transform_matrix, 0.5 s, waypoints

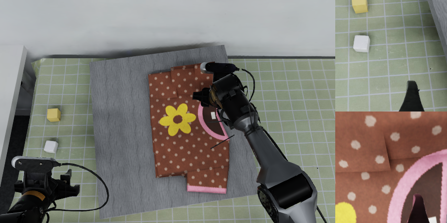R 482 -110 148, 31 -1 -95, -4 -100 0, 46. L 232 302 217, 60 -3 -80, -4 -100 0, 43. Camera 91 23 1005, 38 1 -93, 3 -100 0
right matrix: 0.949 -0.041 0.312 0.482 -0.039 -0.999 -0.011 -0.110 0.312 -0.001 -0.950 0.148; gripper: 0.046
left matrix: 0.798 -0.045 0.600 0.232 -0.033 -0.999 -0.030 0.302 0.601 0.004 -0.799 0.217; gripper: 0.043

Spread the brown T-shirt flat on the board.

right matrix: 0.944 -0.111 0.310 0.487 -0.102 -0.994 -0.047 -0.121 0.313 0.013 -0.950 0.121
left gripper: 0.044
